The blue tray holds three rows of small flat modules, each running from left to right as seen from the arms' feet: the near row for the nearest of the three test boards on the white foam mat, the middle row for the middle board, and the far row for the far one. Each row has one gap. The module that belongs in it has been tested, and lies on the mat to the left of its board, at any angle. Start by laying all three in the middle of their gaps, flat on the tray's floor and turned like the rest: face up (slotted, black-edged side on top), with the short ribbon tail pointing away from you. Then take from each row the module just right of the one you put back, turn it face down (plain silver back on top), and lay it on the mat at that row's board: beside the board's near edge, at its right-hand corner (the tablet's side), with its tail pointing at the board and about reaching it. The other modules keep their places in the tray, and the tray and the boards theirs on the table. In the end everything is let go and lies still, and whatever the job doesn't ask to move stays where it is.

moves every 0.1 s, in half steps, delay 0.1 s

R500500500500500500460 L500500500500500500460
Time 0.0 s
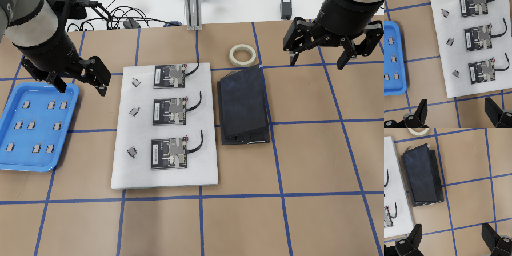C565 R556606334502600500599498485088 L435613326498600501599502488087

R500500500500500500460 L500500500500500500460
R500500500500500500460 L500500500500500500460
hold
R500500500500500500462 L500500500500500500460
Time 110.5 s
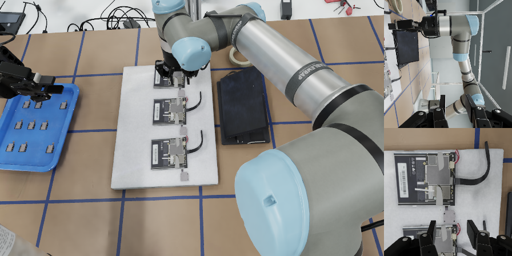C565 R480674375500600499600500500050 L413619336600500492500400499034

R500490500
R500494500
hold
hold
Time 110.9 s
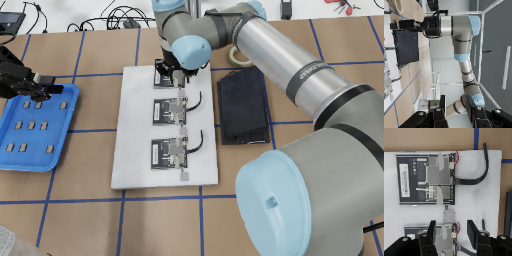C565 R480672375500600500600500500050 L413619336600500492500400499034

hold
hold
hold
hold
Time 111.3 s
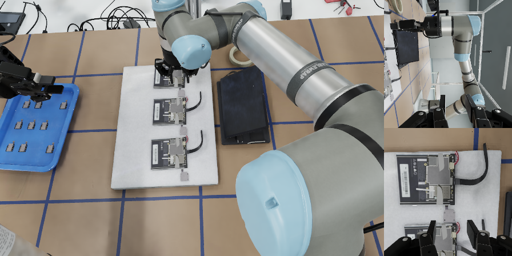C565 R480672375500600500600500500050 L413619336600500492500400499034

hold
hold
hold
hold
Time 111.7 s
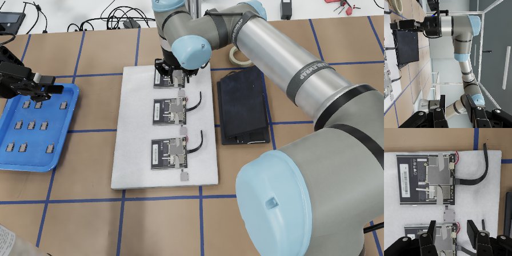C565 R480672375500600500600500500050 L413619336600500492500400499034

hold
hold
hold
hold
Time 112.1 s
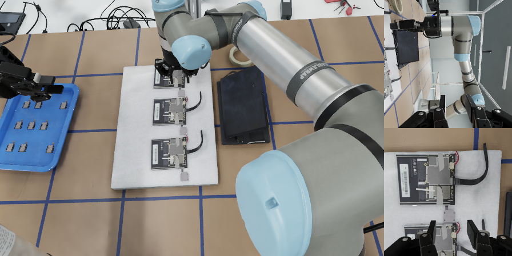C565 R480672375500600500600500500050 L413619336600500492500400499034

done
